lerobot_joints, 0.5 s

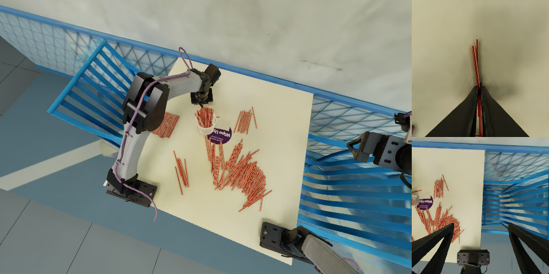R joints -12 75 91 -80 -5 -11, 275 -356 317, 46 -1 -89, 0 -100 1, 90. L joints -20 138 104 -43 -13 -42, 493 175 14, 30 14 -94, 40 -92 -1, 6. Camera 40 12 699, 36 11 -93, 29 -96 0
{"right_j1.pos": -12.3, "right_j2.pos": 74.8, "right_j3.pos": 91.3, "right_j4.pos": -79.5, "right_j5.pos": -5.2, "right_j6.pos": -11.3, "right_grip.pos": 100, "left_j1.pos": -19.7, "left_j2.pos": 137.7, "left_j3.pos": 104.4, "left_j4.pos": -43.0, "left_j5.pos": -13.4, "left_j6.pos": -41.8, "left_grip.pos": 7}

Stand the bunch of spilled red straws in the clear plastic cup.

{"right_j1.pos": -12.3, "right_j2.pos": 74.8, "right_j3.pos": 91.3, "right_j4.pos": -79.5, "right_j5.pos": -5.2, "right_j6.pos": -11.3, "right_grip.pos": 100, "left_j1.pos": -19.5, "left_j2.pos": 139.4, "left_j3.pos": 109.8, "left_j4.pos": -47.8, "left_j5.pos": -12.2, "left_j6.pos": -40.9, "left_grip.pos": 3}
